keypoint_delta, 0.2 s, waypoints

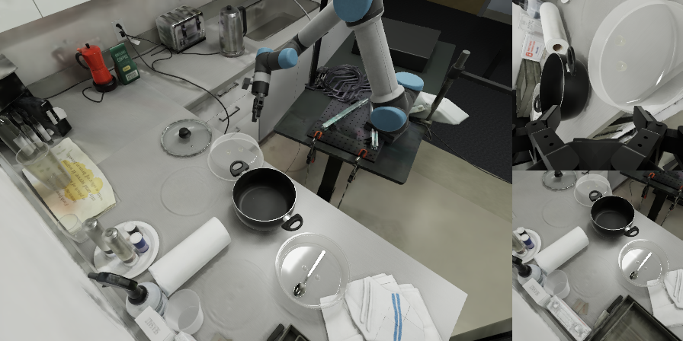R -1 884 970, -14 60 -79, -17 77 61, 85. Camera 1048, 0 79 61, 100 0 0

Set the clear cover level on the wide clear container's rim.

R471618566509427491533467445
